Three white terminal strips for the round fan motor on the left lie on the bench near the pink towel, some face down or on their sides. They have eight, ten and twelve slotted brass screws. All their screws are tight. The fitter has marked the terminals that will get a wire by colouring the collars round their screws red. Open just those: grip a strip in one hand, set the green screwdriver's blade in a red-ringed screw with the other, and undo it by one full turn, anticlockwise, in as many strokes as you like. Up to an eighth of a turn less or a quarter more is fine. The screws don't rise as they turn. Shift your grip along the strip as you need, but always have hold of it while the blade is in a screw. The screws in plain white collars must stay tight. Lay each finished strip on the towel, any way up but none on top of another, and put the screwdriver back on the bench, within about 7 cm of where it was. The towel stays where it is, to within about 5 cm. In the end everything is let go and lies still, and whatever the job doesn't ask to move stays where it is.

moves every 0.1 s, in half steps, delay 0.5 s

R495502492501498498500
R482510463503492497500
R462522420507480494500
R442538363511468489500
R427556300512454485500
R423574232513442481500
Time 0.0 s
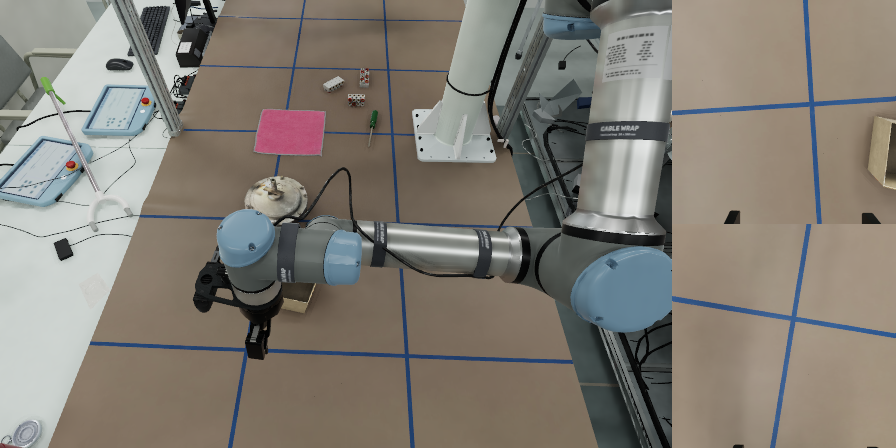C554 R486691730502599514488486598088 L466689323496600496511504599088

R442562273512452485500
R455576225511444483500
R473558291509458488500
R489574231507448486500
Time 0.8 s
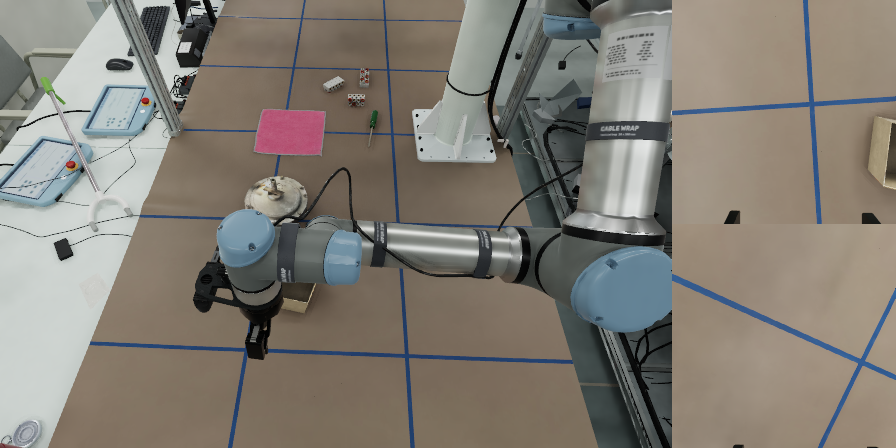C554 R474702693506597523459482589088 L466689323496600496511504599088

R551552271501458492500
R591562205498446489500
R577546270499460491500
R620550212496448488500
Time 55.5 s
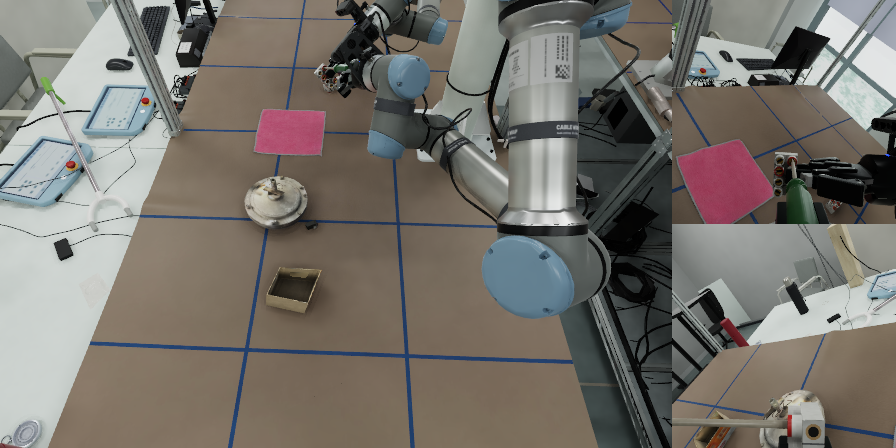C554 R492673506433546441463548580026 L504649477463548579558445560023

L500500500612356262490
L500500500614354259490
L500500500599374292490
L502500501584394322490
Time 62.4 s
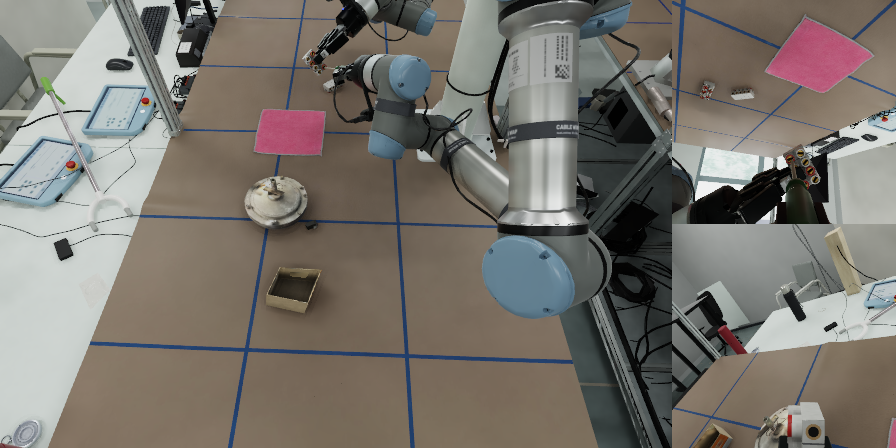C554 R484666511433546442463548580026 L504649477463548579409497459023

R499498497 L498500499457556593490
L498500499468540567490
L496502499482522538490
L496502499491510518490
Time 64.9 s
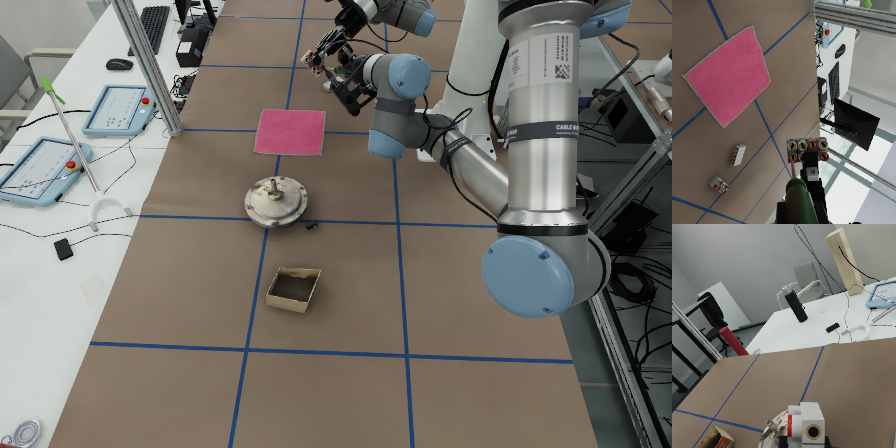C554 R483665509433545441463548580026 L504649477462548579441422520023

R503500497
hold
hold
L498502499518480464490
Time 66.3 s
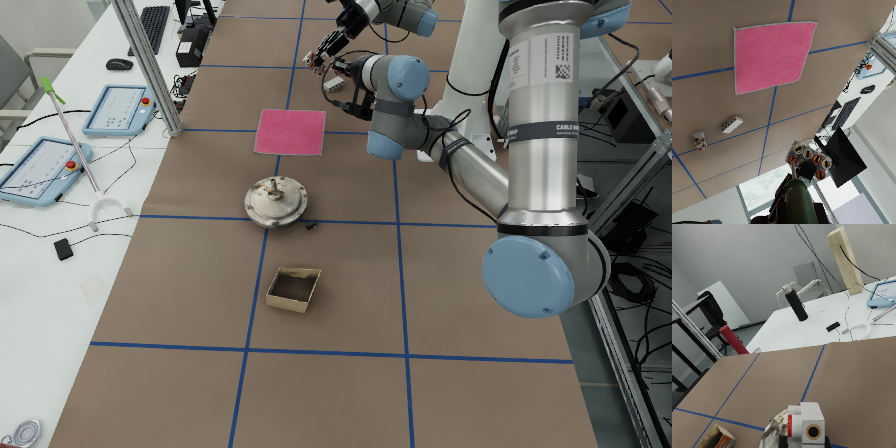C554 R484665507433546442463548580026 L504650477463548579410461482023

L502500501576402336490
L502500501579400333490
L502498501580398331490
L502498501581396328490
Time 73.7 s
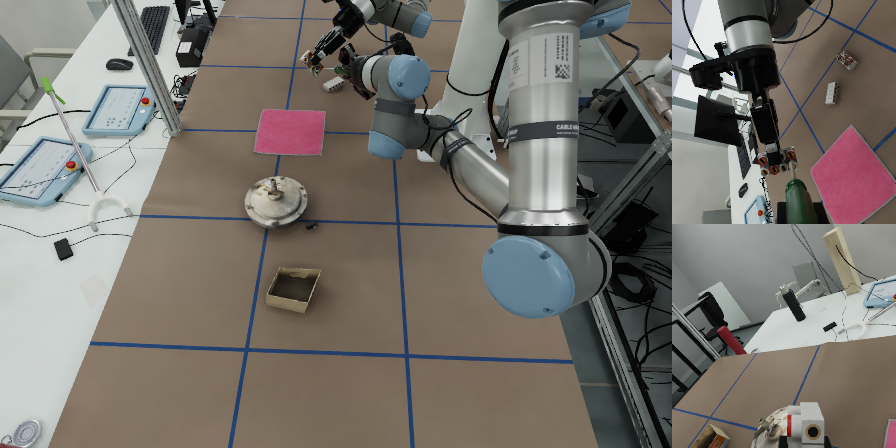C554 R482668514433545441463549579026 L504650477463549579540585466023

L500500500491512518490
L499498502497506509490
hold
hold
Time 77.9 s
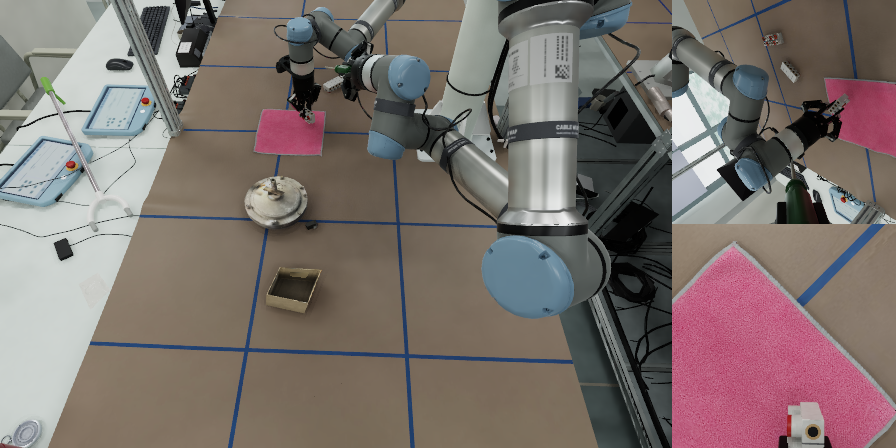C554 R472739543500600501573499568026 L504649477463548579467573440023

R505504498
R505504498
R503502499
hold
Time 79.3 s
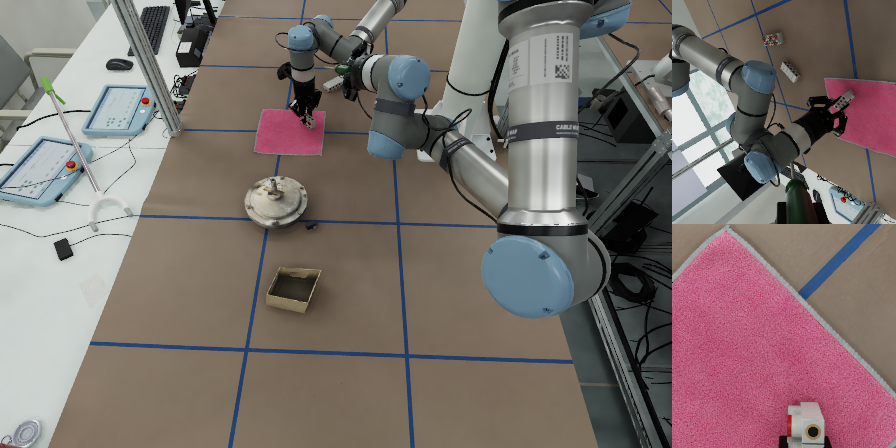C554 R472744543500600501573499568026 L504649477463548579467573440023

R497466501
R499464502
R499462502
R499462502
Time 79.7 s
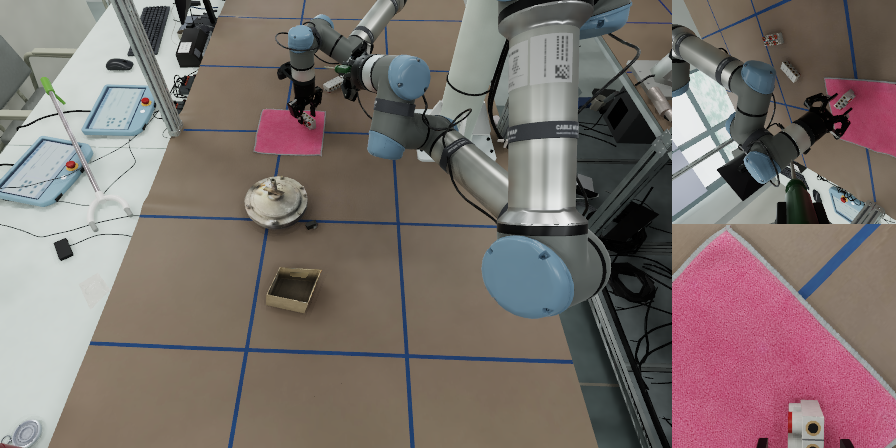C554 R472743543500600501573499568058 L504649477463548579467573440023

R499462504
R499470504
R499480504
R499488504
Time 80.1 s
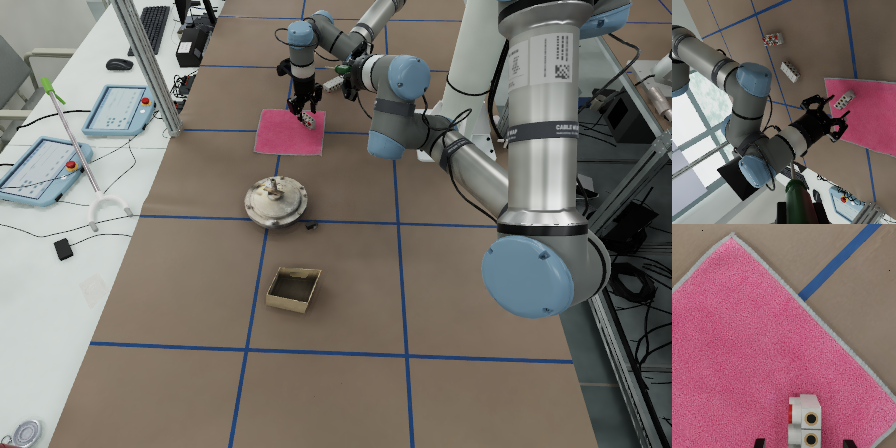C554 R472740543500600501573499568060 L504649477463548579467573440023

R499494502
R497498501
hold
hold
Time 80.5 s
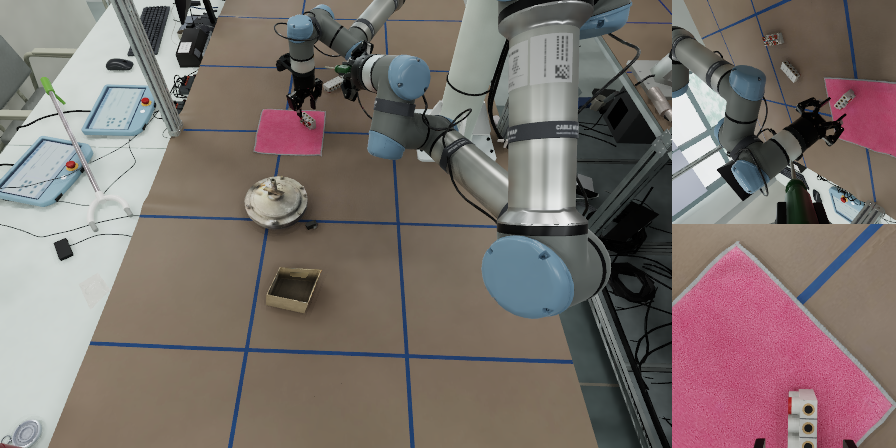C554 R472735543500600501573499568060 L504649477463548579467573440023

hold
hold
hold
hold
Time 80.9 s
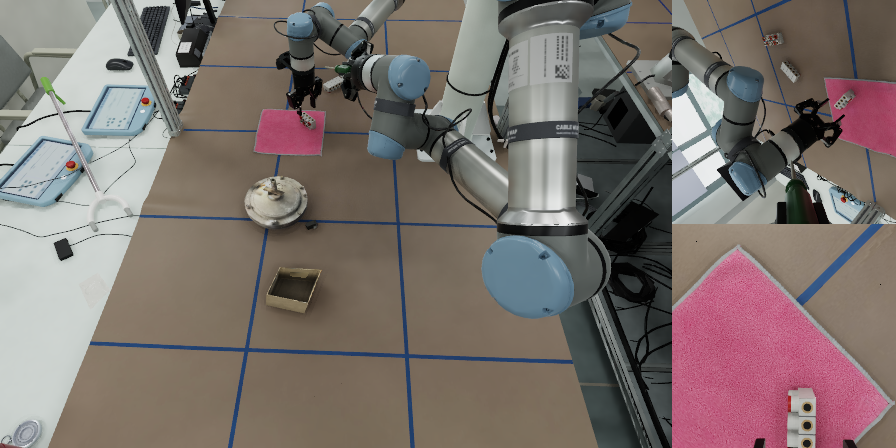C554 R472734543500600501573499568060 L504649477463548579467573440023

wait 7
R506502519507512498500
R520502561524542492500
R534498602540570489500
R538494615545578489500
R531492593537562492500
R521492563526542495500
R512494537514524497500
R506496519507512498500
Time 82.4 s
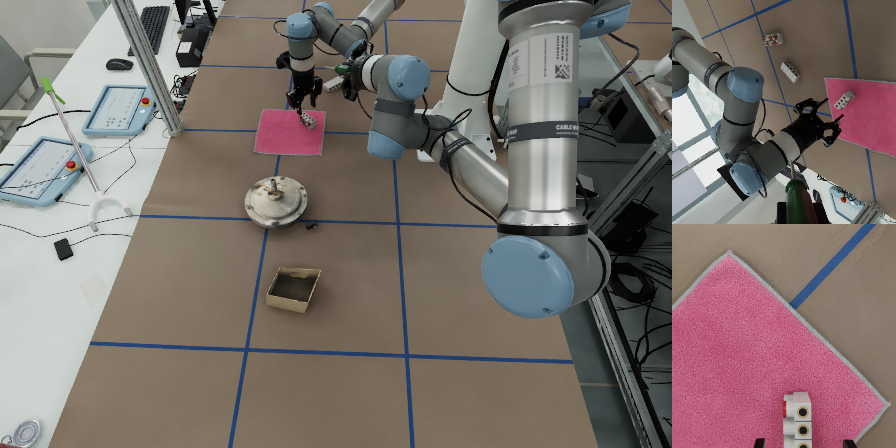C554 R473735545501600504577496564060 L504649477463548579467573440023

R502496507503506499500
R500498504
hold
hold
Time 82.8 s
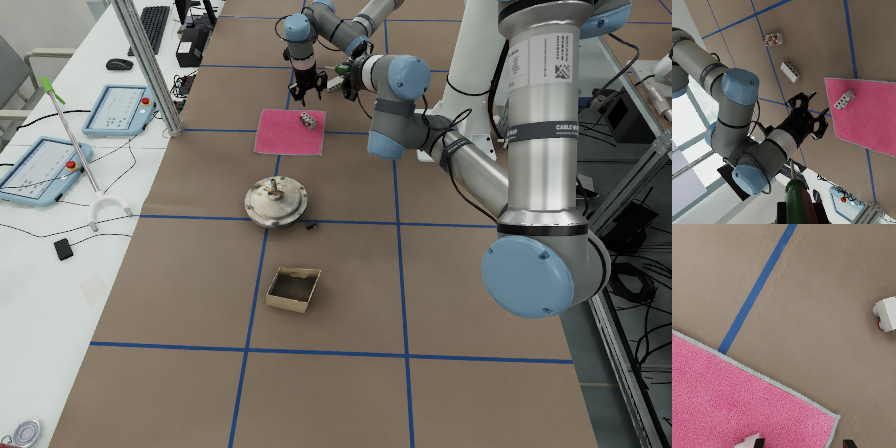C554 R477734557508598519591485539060 L504649477463548579467573440023

hold
hold
R507504503504502501500
R531514514515508501500
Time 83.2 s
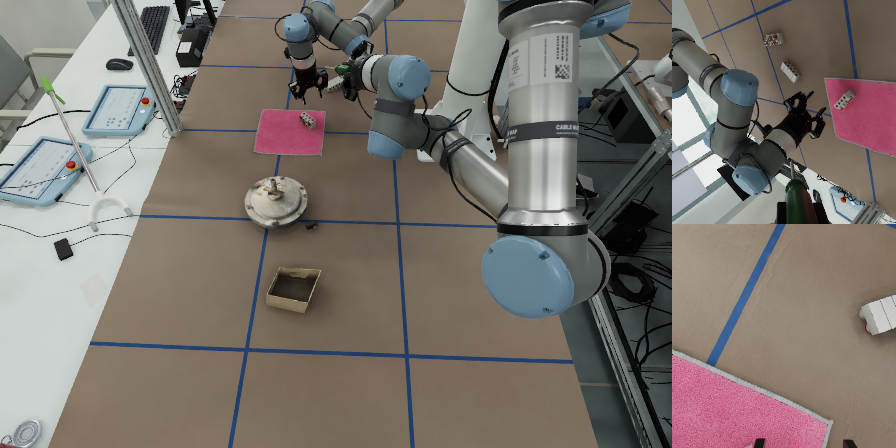C554 R477734558510597520592483535060 L504649477463548579467573440023

R565528531530520500500
R608538549548530503500
R645542569564540507500
R671534585578544514500
R688518598587542520500
R690498603590536527500
R680478601589528531500
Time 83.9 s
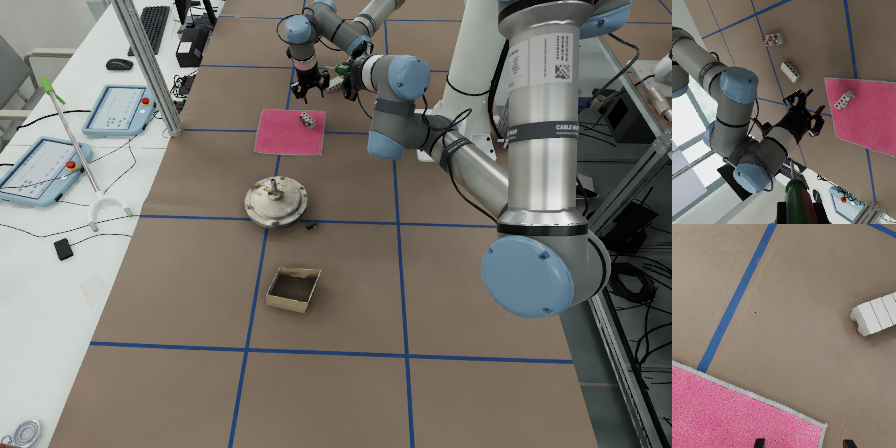C554 R480735560510596525593482531060 L504649477463548579467573440023

R660462592582518533500
R632456575570510530500
R597460555552504526500
R562472534534500517500
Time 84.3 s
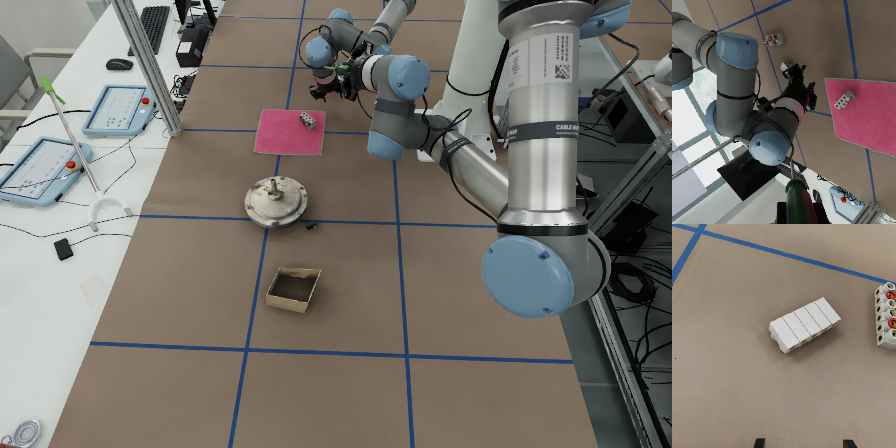C554 R499739570513585551598480507060 L504649477463548579467573440023

R536482518520500510500
R519492507511500506500
R510496502
R506498500
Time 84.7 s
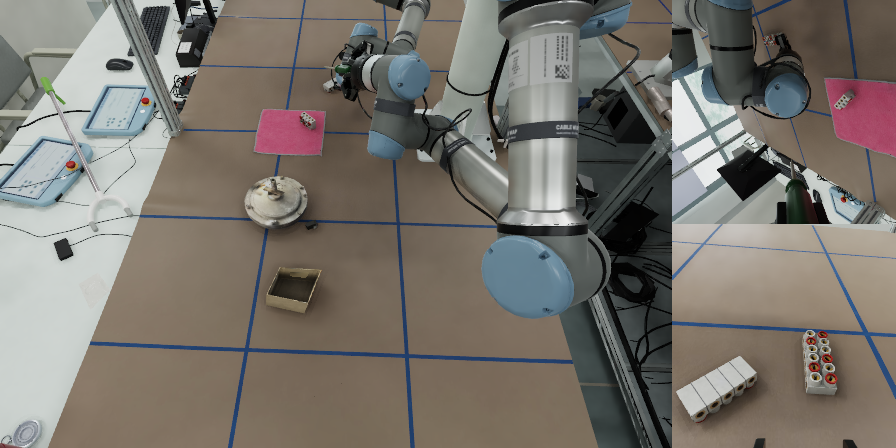C554 R518736581510565576599493493060 L504649477463548579467573440023

R504500500
hold
hold
hold
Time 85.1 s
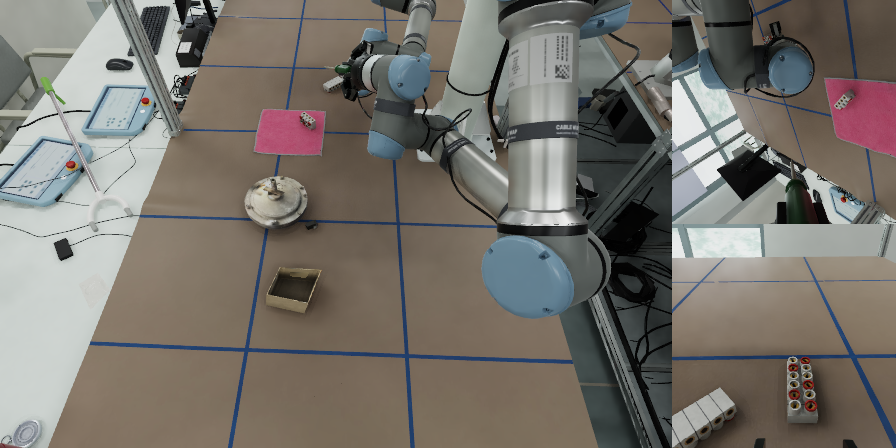C554 R524733585507556582600499492060 L504649477463548579467573440023

hold
hold
hold
R504532542
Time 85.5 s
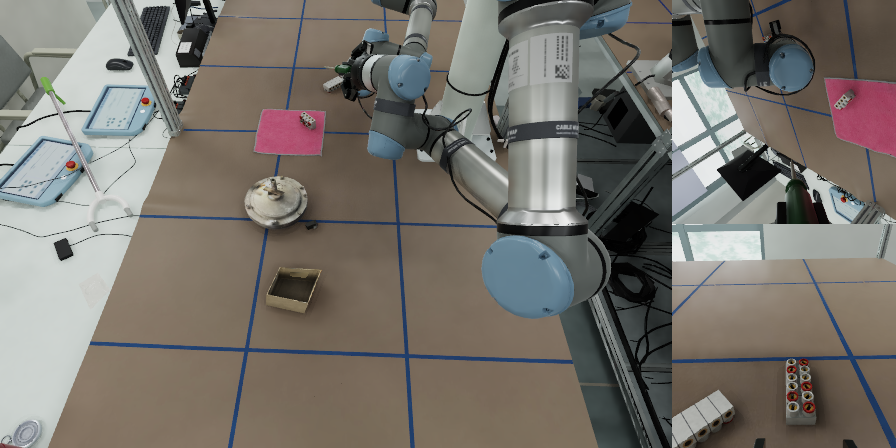C554 R524733585507556583600500492060 L504649477463548579467573440023

R511584624500498500500
R516608668
R516592651
R513564609
R508534565
R504516534
R503508516
R502504507
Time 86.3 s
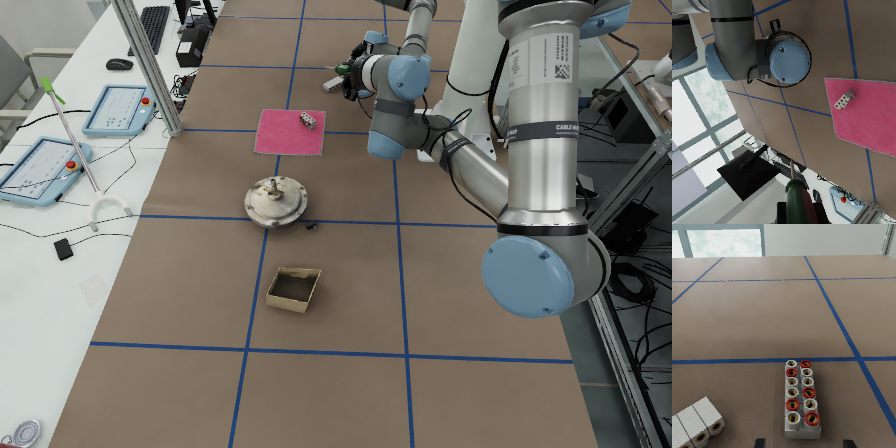C554 R526740595506556583600500492060 L504649477463548579467573440023

hold
hold
hold
hold
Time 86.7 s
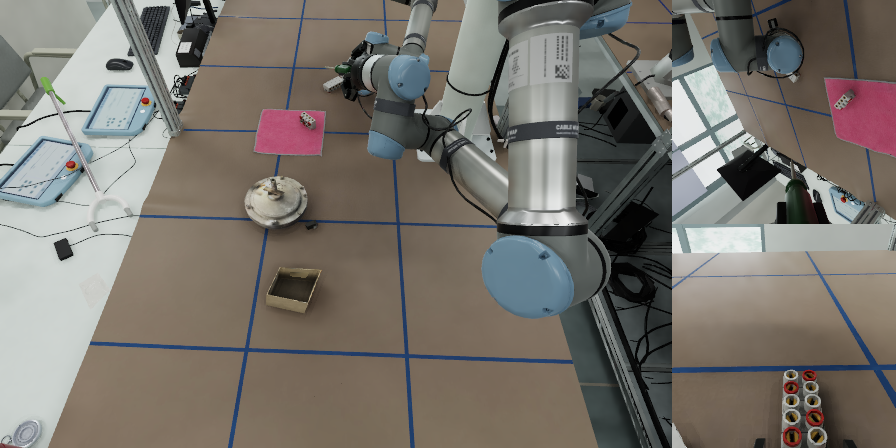C554 R527746605506556583600500493060 L504649477463548579467573440023

hold
R499498497500500500460
R499498497500500500460
R499498497500500500460
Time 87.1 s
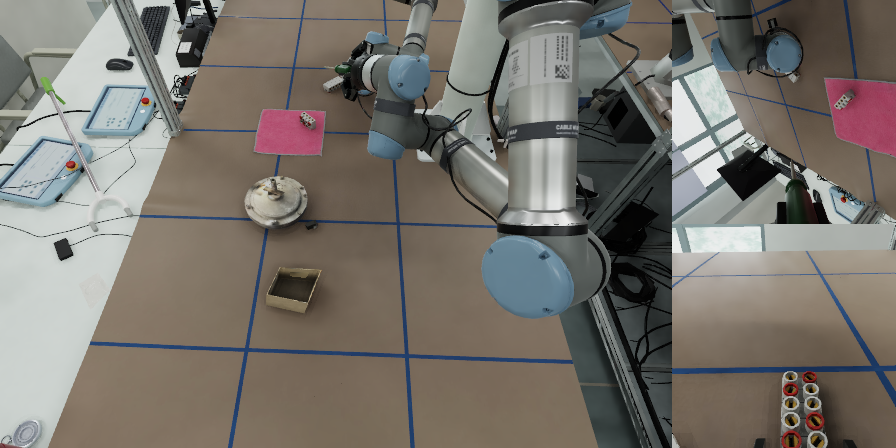C554 R527747606506556583600500493060 L504649477463548579467573440023

hold
R500500500500500500460
R499500502500500500462
R499500502500500500464
R499500502500500500464
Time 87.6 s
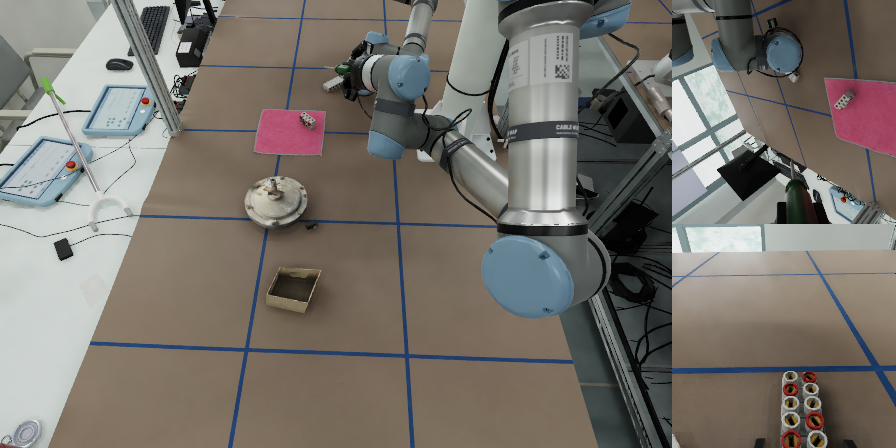C554 R527747606506556583600500493056 L504649477463548579467573440023

R499490502500500500464
R499480502
R499470502
R499464502
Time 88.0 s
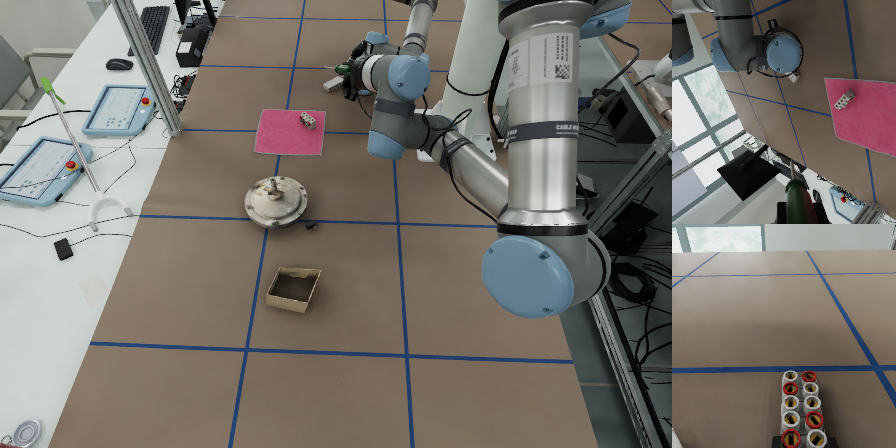C554 R527747605506556583600500493036 L504649477463548579467573440023

R499462502
R499460502
R499470502
R499478502
R499488504
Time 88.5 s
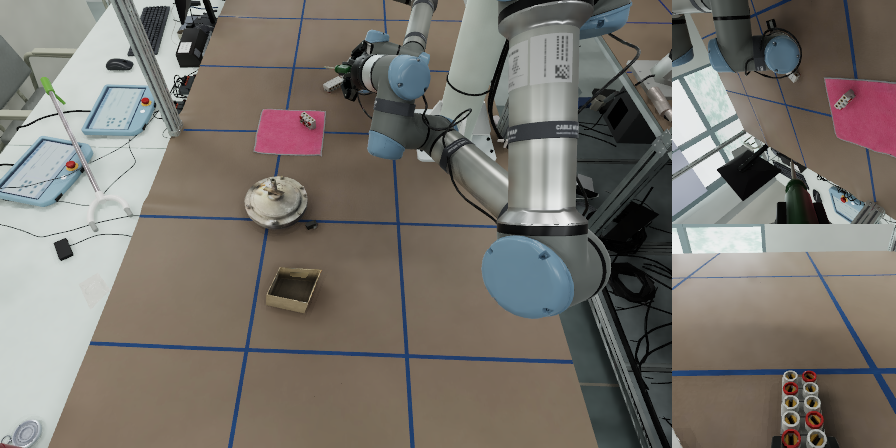C554 R527745605506556583600500493036 L504649477463548579467573440023

R499494504
R499496504
hold
hold
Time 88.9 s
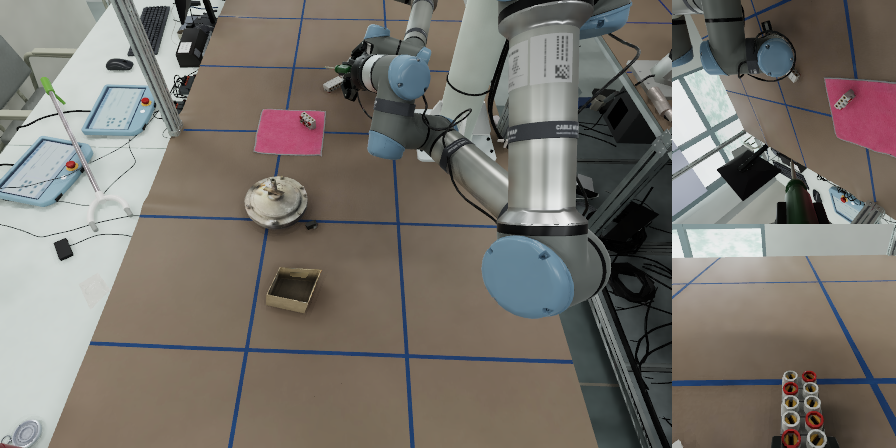C554 R527740605506556583600500493036 L504649477463548579467573440023

hold
hold
hold
hold
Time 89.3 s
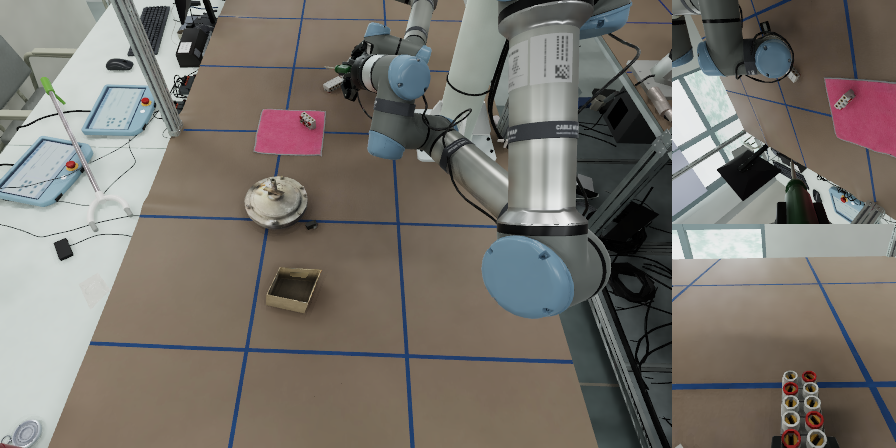C554 R527739606506556583600500493036 L504649477463548579467573440023

R499500497
R496500492499502504490
R494496483497506509490
R489494472494512515490
R485490460492518522490
R480486450489524530490
R474482439487530536490
R469478429486536542490
R464472418484542548490
R461468409482548553490
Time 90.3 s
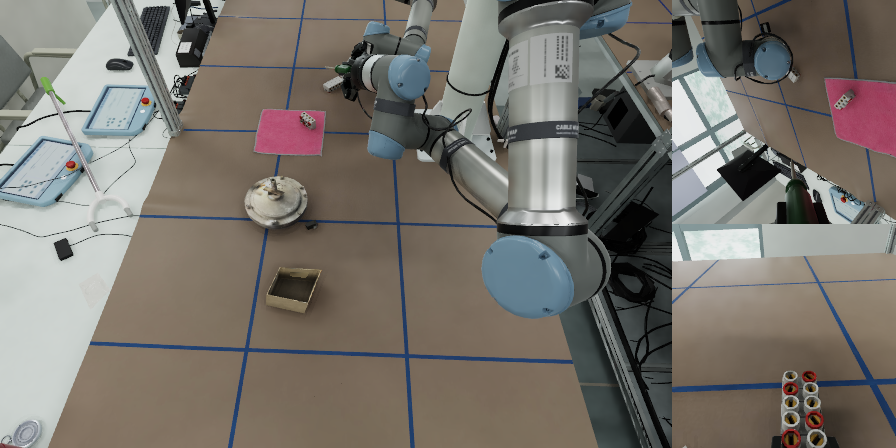C554 R526739605506557582600503491036 L504649477463548579467573440023

R456462400481554557490
R452456394478558558490
R448450389478562560490
R445444383477568562490
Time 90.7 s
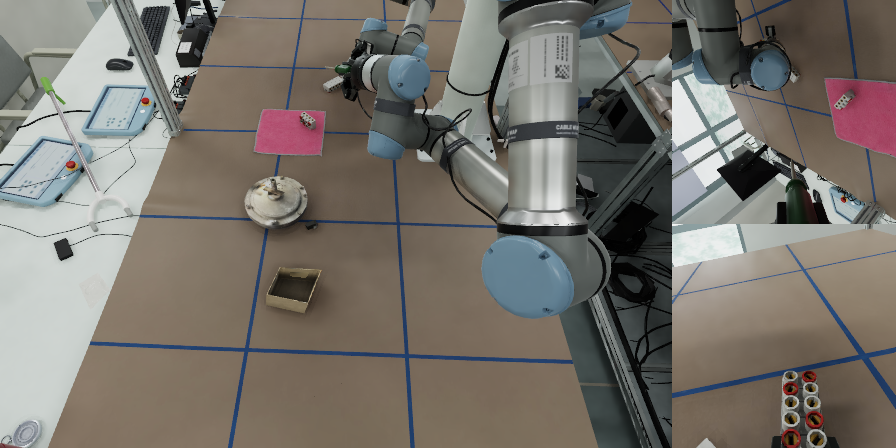C554 R523737598507562579596516479036 L504649477463548579467573440023

R443436378476572564490
R442430376474576563490
R441422373474578563490
R439416373473582560490
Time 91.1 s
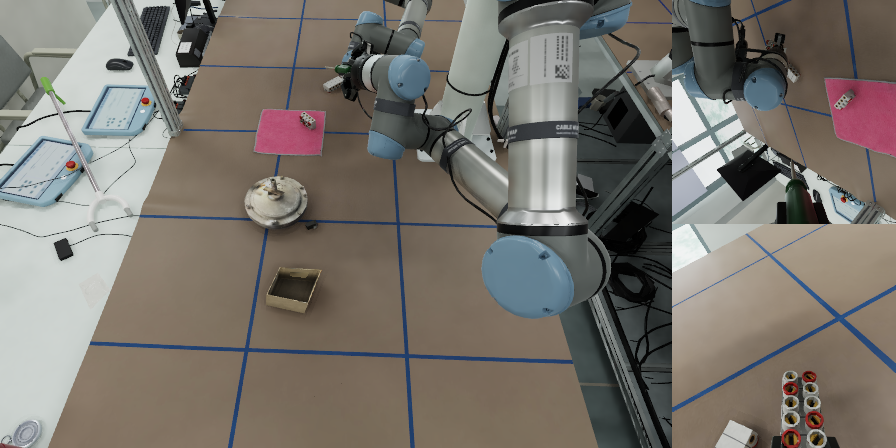C554 R518732587508569572583535458036 L504649477463548579467573440023

R439410373474584559490
R439404373473586556490
R439400373473588554490
R440396375473588550490
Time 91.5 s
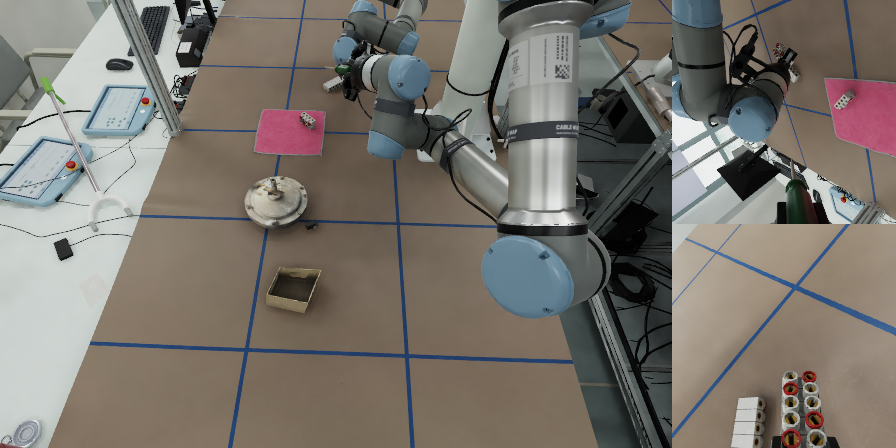C554 R511725573508578562556548433036 L504649477463548579467573440023

R441392378472588547490
R444388381471588543490
R446386386472586541490
R449386391471584536490
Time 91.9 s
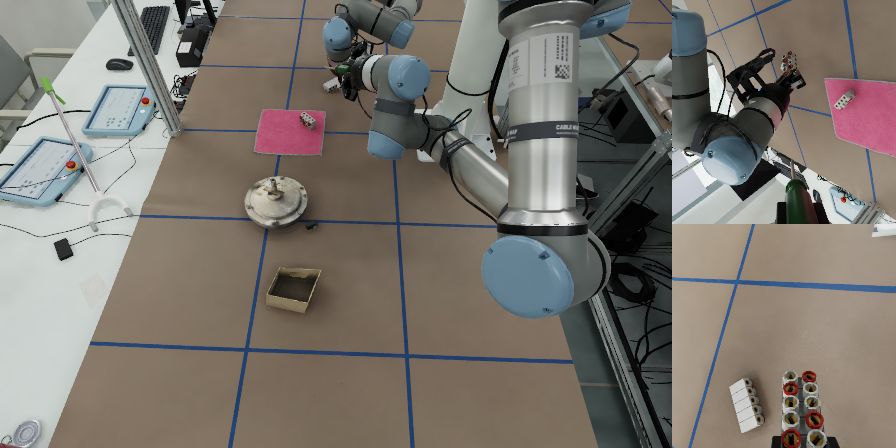C554 R504715558507586551517549415036 L504649477463548579467573440023

R453386397473580533490
R457388403474578529490
R461390409476574525490
R465394416475568523490
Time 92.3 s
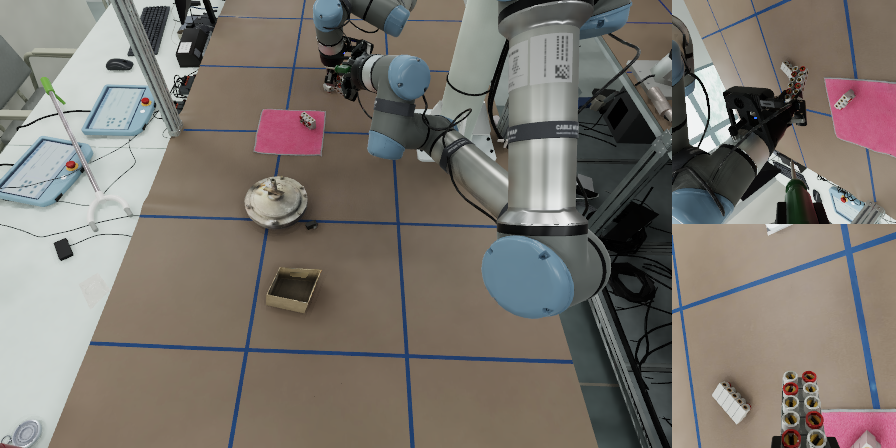C554 R497702543505592538475538411036 L504649477463548579467573440023

R469400424478564519490
R472408432479558516490
R476416440480552514490
R479426447483544511490
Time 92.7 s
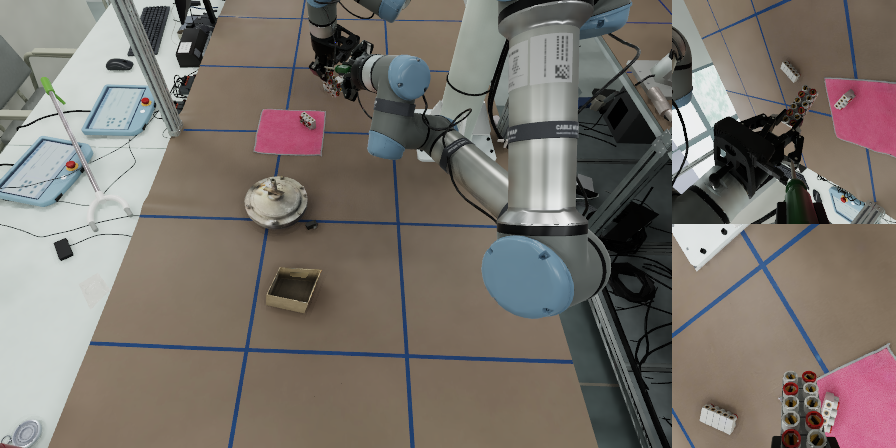C554 R491689531502596526442523422036 L504649477463548579467573440023

R483438455486536510490
R488450463489528507490
R491464473492520505490
R494476481495514502490
